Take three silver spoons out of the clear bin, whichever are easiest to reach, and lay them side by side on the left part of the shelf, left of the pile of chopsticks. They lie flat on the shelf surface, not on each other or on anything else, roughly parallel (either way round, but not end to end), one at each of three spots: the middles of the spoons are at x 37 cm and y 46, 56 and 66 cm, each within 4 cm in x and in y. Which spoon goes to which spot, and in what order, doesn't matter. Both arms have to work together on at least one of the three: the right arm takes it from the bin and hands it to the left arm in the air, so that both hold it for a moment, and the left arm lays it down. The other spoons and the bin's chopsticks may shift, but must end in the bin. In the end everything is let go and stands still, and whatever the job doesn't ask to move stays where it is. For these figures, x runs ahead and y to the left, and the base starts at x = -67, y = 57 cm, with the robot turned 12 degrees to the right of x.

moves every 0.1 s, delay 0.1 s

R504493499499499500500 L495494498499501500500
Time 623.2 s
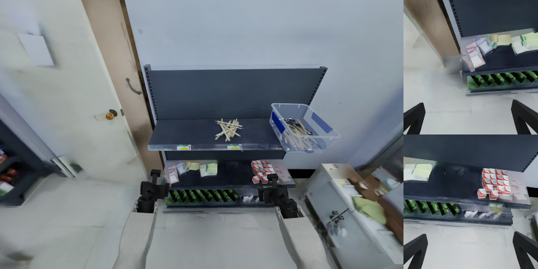C540 R587684363508560579599484502089e581655211 L440682368493559581599515498089e447655215 E500540

R509486499498499500500 L488491494498502500500
R516473499498498501490 L479480490498504499493
R523465498498497501490 L469475487497505499493
R529456498497496501486 L461469483496506500488
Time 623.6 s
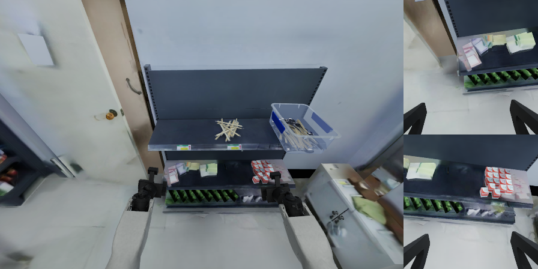C540 R590677362503563577599488507079e587654212 L436674366500561579599511492082e440653215 E500540

R531450498496495501492 L459465481495507500493
R532445499496495501486 L458461481495508500489
R533444499497496501491 L457461481495508500493
R534443496494494501486e639428512 L458462481494508499488
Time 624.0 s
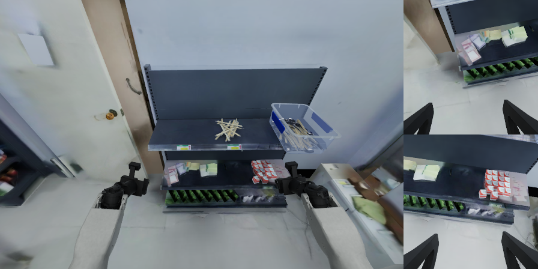C540 R599660362496565576599492512060e603649214 L422659359510566574598507480067e421647213 E500540

R541434492492493502491e649409514 L458462481494508500492
R549421491491492502486e654390517 L458460480494509499489e406439487
R555409489489491502492e658371517 L453455476493510499493e401425485
R557403489489490502489e655357518 L448450474492510499491e404420485
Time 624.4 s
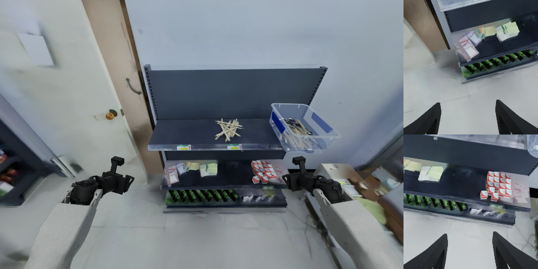C540 R605653361492567574599495516042e622640215 L412649355518569570596503473052e400637211 E500540

R557399488488489503494e648348517 L446446474492511499494e408414485
R555402487488490502493e636347515 L451448477493511499494e417416487
R552404487488491502500e625346514 L459452479493510499500e428419489
R545414488489492501500e608360513 L470464484495508500500e445436492
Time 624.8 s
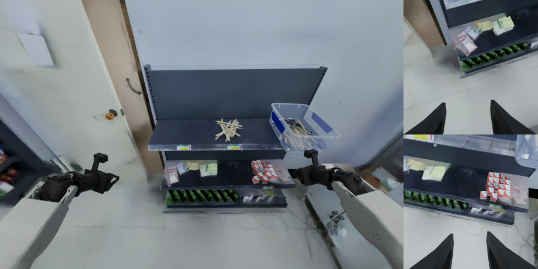C540 R611643360487569571598497521032e640627217 L401639349523572566594500466044e383622208 E500540

R538423490490493501500e591375511 L479474489496506500500e462452495
R532433491492494500500e575391510 L487486494497504501500e477470498
R526443493493496500500e561407508 L493498498
R520454494494497499500e547424507 L497505499
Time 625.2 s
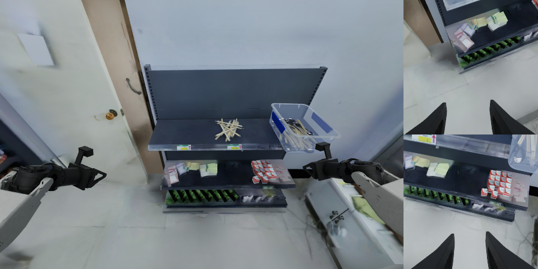C540 R617633358483572567597500525032e654610218 L396631347526574562592501461044e373610207 E500540

R515465496496498499500e534442505 L498505499
R511475498498499498500e521461504 L497502499
R507487500e510480502 L497502499
R503497500 L498502499
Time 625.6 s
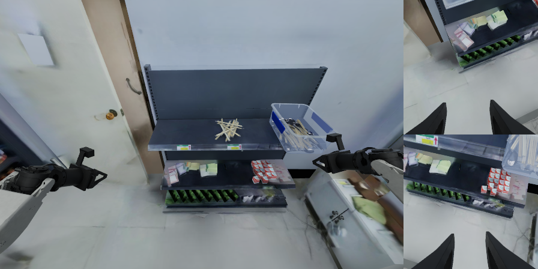C540 R622623358483574565597499526032e663596219 L397632347526574561592500461044e373610207 E500540

R499502499
R500502499
hold
hold
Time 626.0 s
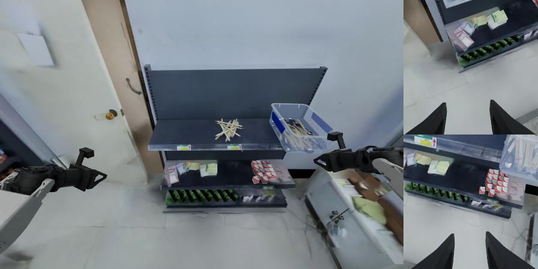C540 R621623358483574565596499526032e664595220 L396632347526574561592500461044e373610207 E500540

hold
B505499500
B510498500
B514498499
B518497499
B519496499
B519496499
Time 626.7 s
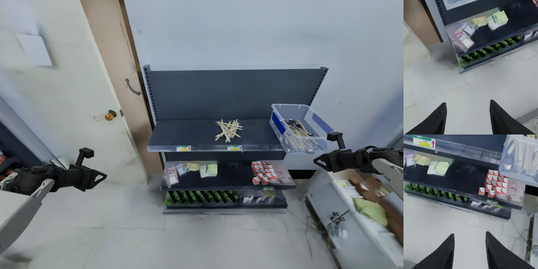C540 R621624355483574565596499526032e664596217 L397634344526574561592500461044e373611204 E500540

B519495499
B519495499
B519495499
B520496499
